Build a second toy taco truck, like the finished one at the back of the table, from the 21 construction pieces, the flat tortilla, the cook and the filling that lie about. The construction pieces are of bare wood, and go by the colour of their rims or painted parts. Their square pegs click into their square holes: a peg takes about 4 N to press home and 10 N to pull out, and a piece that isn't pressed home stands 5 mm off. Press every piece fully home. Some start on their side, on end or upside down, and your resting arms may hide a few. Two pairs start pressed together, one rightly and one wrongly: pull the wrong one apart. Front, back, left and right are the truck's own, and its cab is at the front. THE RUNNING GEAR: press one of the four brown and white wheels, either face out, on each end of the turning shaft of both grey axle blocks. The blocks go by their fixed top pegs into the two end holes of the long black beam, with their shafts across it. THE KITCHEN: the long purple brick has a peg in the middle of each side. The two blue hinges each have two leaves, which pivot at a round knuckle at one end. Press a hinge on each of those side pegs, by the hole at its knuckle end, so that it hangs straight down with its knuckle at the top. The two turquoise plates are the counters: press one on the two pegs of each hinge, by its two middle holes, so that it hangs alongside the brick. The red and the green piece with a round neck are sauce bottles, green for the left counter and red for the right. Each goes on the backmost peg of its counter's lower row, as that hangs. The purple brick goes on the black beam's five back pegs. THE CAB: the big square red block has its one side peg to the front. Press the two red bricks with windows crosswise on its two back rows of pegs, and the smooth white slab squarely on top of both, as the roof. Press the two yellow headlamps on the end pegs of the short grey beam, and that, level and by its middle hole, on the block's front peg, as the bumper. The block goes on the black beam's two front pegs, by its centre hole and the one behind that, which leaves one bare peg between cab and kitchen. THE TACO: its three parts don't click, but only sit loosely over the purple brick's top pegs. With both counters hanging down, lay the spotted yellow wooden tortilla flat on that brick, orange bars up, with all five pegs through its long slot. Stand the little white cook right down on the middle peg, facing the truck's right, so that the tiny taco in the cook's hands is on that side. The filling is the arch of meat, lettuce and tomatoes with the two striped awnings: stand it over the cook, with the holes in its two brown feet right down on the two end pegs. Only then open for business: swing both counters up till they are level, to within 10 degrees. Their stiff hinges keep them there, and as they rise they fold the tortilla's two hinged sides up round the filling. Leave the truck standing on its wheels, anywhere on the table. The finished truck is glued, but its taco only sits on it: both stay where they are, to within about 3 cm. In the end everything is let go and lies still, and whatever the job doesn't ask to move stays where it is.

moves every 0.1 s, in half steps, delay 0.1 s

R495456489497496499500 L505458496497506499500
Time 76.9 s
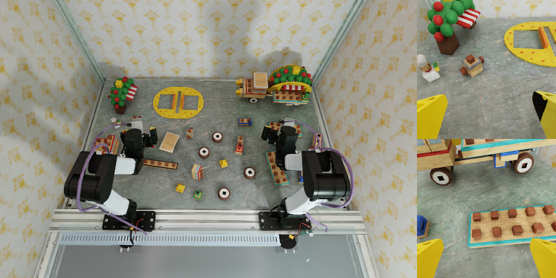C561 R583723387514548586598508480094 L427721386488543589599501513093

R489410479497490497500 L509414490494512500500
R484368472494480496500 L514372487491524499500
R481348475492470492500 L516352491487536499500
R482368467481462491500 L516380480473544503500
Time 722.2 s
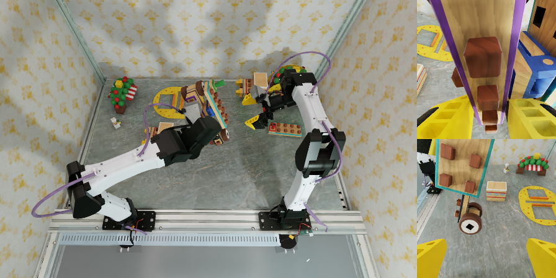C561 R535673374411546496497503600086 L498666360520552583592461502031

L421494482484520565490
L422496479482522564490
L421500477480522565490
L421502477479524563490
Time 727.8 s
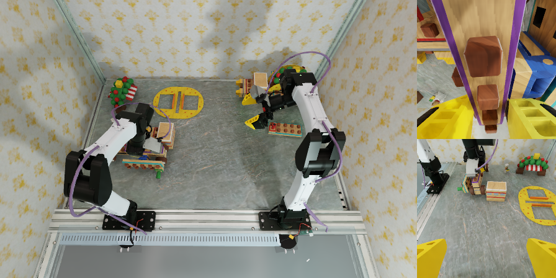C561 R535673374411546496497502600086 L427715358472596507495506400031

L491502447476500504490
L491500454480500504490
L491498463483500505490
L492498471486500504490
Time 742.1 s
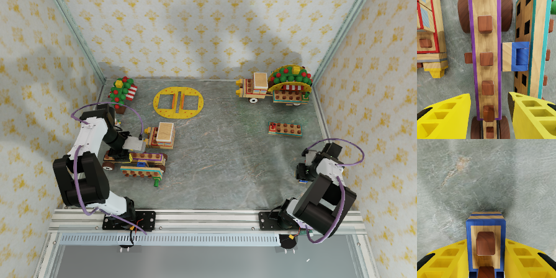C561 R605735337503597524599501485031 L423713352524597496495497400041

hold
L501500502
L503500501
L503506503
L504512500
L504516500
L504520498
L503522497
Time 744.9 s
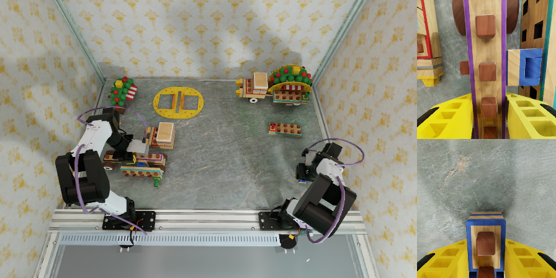C561 R605735337503597524599501485031 L425719352524597496495497400031

L500500500502500499469
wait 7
R500484500 L500474500
R500468500 L500450500
R500454500 L500424500
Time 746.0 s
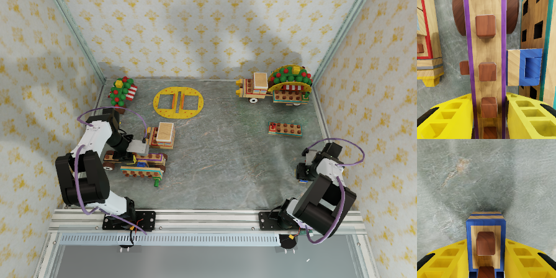C561 R605734337503597525599500485031 L425719351525597497495498400031

R495454493 L501402502
R460446508495500504490 L506384498510506513490
R430436525492500506490 L511376489515512524490
R415442536492502506490 L516384482517514530490
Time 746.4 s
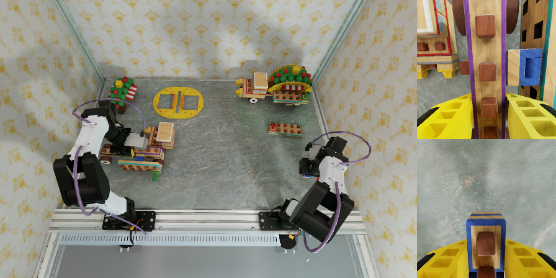C561 R604724341505596528599499488031 L426709355523597501494503400031

R424454532491512504490 L515394483516510532490
R433472522489518505490 L507410486516504532490
R457488507488520503490 L497432488510500528490
R461490515489514509490 L505428496517500530490
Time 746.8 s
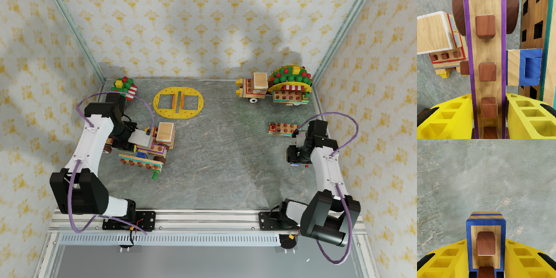C561 R590714349501595530600501493031 L431697354512599508483510402031

R457490521490508513490 L512420503523502534490
R452488525493502514490 L517418508525502533490
R445486530497494523490 L525414513533502536490
R437486531496490532490 L527414519534500540490
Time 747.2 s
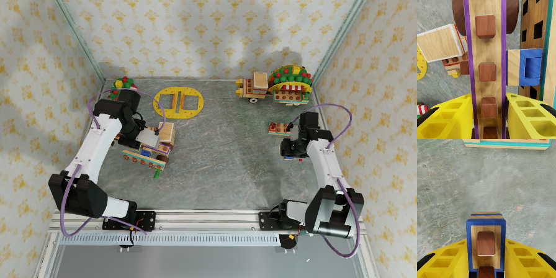C561 R583710354497596529600505493031 L438691355502599513475514404031

R447492524495490530490 L518426516530498535490
R437492526495484535490 L521428524535496535490
R430488530495480539490 L524438531536496539490
R437492526495482535490 L518446532532496539490
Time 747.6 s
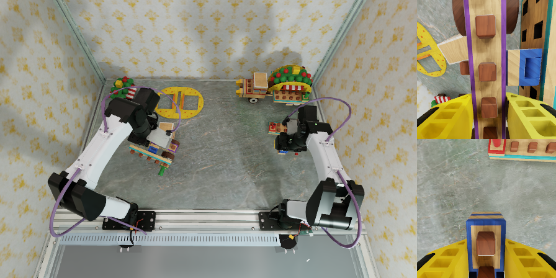C561 R577707359483594529598518499031 L447684356492597525466520408031

R429488528494480537490 L529444538537498536490
R423486528494478542490 L531440543542498539490
R435488525495480535490 L517442541539496536490
R430488525492478538490 L531442543543500536490
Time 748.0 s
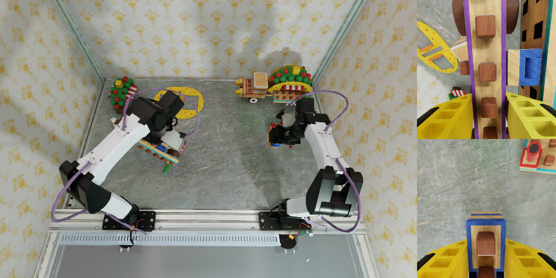C561 R568704365466590527594533508031 L457683358481592534456523413031

R423486528492476543490 L535440546547500539490
R432488524491480536490 L521440545545498535490
R427488522489478540490 L535442546547502534490
R421484523486478543490 L536442550551502537490
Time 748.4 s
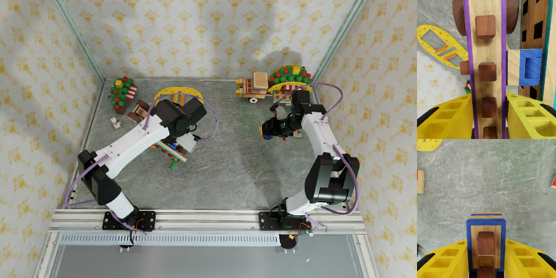C561 R560701371450584523587547516031 L467682360472586544448524418031

R432488520488480538490 L527438549549500534490
R425488519484480539490 L537442547550504535490
R421486518481478543490 L543442549553506538490
R431488516483482537490 L531438548552504535490
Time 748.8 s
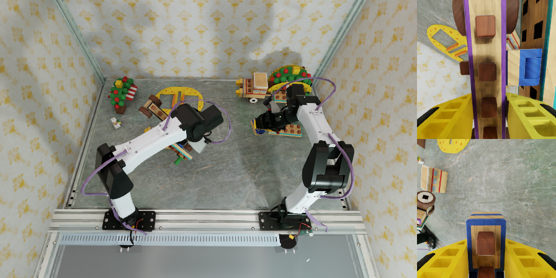C561 R551698377436575516577560522031 L476683363465577554440526424031

R426488516480480541490 L539444546552506536490
R423486513475480543490 L544444549556508539490
R432486514477482538490 L535436548553508534490
R426488514474482541490 L544446547555510538490
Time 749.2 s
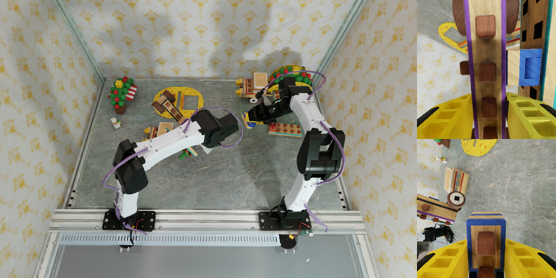C561 R542695383424565507564572526031 L485686366459566563432525431031

R422486511470482543490 L549448549558512539490
R433488511473484538490 L544442547555510533490
R427490507469484539490 L542460543558514534490
R422486507463482542490 L539468540561516537490
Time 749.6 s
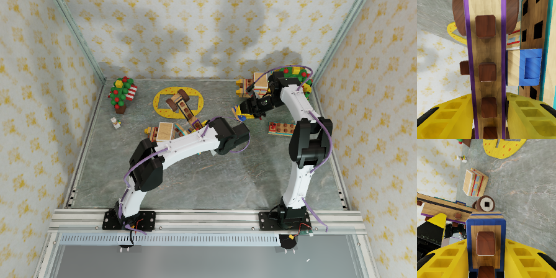C561 R532693388415553496550582526031 L493691369455554571425522437031

R433488507468486537490 L529462538558514534490
R445496497469488530490 L520456533548510532490
R457500486468492527490 L514442527542508523490
R459498491471492523490 L505430522538506519490
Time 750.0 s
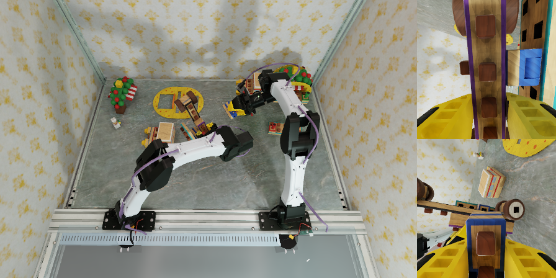C561 R524690391410541487537590523031 L497696371456543578421522443031

R458502494471492523490 L501428519536506519490
R454508500477492523490 L501428517536504517490
R454512504482492525490 L499428518536504517490
R466512501483496520490 L498430516533502516490
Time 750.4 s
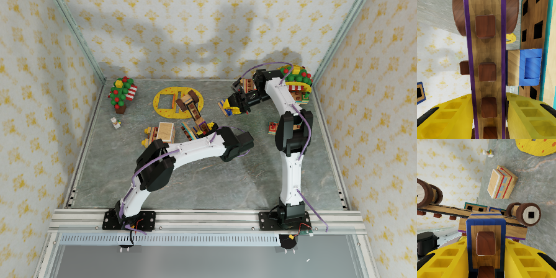C561 R518689392408534481529593521031 L498695372456541580420522445031

R470512491478498516490 L497434514530502514490
R474514480476500510490 L499440513527502512490
R475516476473500507490 L496450510524502511490
R478512479476500506490 L495460509520500511490
